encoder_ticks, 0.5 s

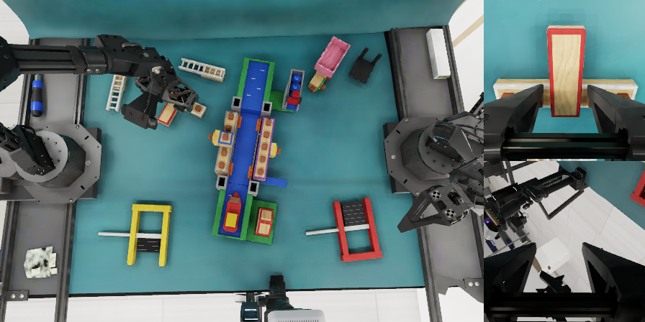R joints 59 -55 55 -32 45 148, -167 -284 261, -43 68 -60, 6 -64 -77, 49. L joints 30 9 34 0 47 147, 163 184 33, 0 0 -100, 46 89 0, 46. Camera -164 7 800, 21 0 -98, -2 -100 0
2721,1420,2669,1685,2560,3736,49,2385,2152,2432,2047,2586,3723,46

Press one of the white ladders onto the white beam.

2721,1420,2669,1685,2560,3736,49,2385,2097,2403,2047,2671,3724,50
